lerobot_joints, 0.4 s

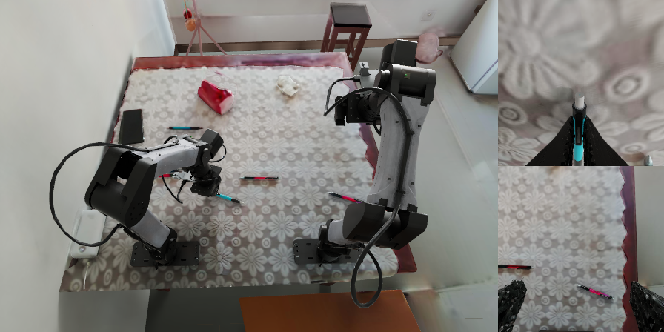R joints -14 77 97 -84 -7 -12, 272 -285 298, 45 1 -89, 0 -100 -2, 94. L joints -27 89 45 -46 10 -97, 195 107 14, -8 -15 -99, 94 -35 -2, 10. Camera -191 -9 870, 49 0 -87, -1 -100 -1
{"right_j1.pos": -13.9, "right_j2.pos": 76.8, "right_j3.pos": 97.4, "right_j4.pos": -84.4, "right_j5.pos": -6.7, "right_j6.pos": -12.4, "right_grip.pos": 100, "left_j1.pos": -27.3, "left_j2.pos": 89.3, "left_j3.pos": 45.4, "left_j4.pos": -46.0, "left_j5.pos": 9.6, "left_j6.pos": -97.4, "left_grip.pos": 11}

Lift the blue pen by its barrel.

{"right_j1.pos": -13.9, "right_j2.pos": 76.8, "right_j3.pos": 97.4, "right_j4.pos": -84.4, "right_j5.pos": -6.7, "right_j6.pos": -12.4, "right_grip.pos": 100, "left_j1.pos": -27.3, "left_j2.pos": 88.9, "left_j3.pos": 45.8, "left_j4.pos": -46.1, "left_j5.pos": 9.6, "left_j6.pos": -97.1, "left_grip.pos": 0}
